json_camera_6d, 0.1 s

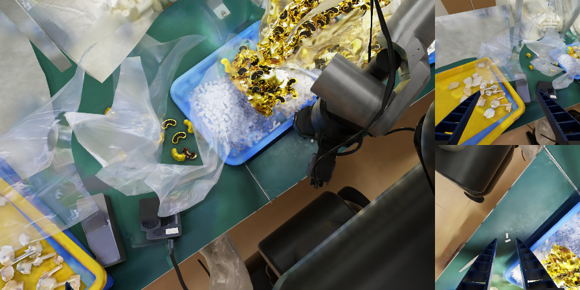R 204 -17 880, 1 21 98, -97 -25 6, 34. L -267 230 620, -22 -66 72, 96 -28 4, 102. Camera 895, 0 -20 -98
{"right": {"position": [0.204, -0.017, 0.880], "rotation": [-0.255, 0.946, -0.200, -0.967, -0.248, 0.060], "gripper": 0.034}, "left": {"position": [-0.267, 0.230, 0.620], "rotation": [-0.178, -0.699, -0.692, 0.958, -0.283, 0.039], "gripper": 0.102}}

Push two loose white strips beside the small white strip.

{"right": {"position": [0.202, -0.020, 0.869], "rotation": [-0.255, 0.946, -0.200, -0.967, -0.249, 0.056], "gripper": 0.035}, "left": {"position": [-0.267, 0.230, 0.620], "rotation": [-0.178, -0.699, -0.692, 0.958, -0.283, 0.039], "gripper": 0.102}}
